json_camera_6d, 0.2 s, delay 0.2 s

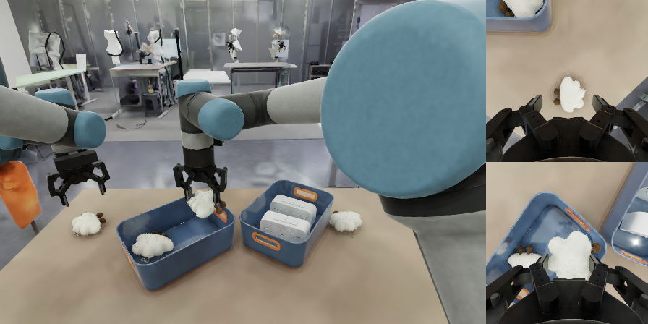R -108 96 718, 1 90 43, 98 7 -17, 63. L -453 103 773, 0 90 43, -77 28 -58, 85. Camera 554, 0 -90 -43
{"right": {"position": [-0.108, 0.096, 0.718], "rotation": [0.184, -0.423, 0.887, 0.983, 0.074, -0.169], "gripper": 0.063}, "left": {"position": [-0.453, 0.103, 0.773], "rotation": [0.640, 0.328, -0.695, -0.768, 0.278, -0.576], "gripper": 0.085}}

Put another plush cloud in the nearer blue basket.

{"right": {"position": [-0.113, 0.098, 0.720], "rotation": [0.184, -0.420, 0.889, 0.983, 0.073, -0.169], "gripper": 0.055}, "left": {"position": [-0.478, 0.104, 0.777], "rotation": [0.636, 0.329, -0.698, -0.771, 0.276, -0.573], "gripper": 0.085}}
